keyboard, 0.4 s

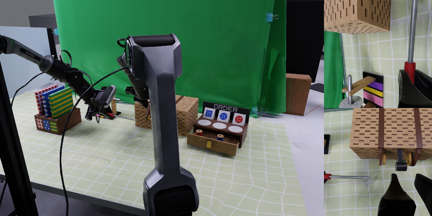R -38 348 843, 22 83 51, 92 0 -39, 32. L -211 417 921, 43 81 39, -33 55 -77, 14. Camera 490, 0 39 92, 100 0 0

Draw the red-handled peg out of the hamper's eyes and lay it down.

R> r1 L> a16 f5 s41 k5 q1 j3 x14
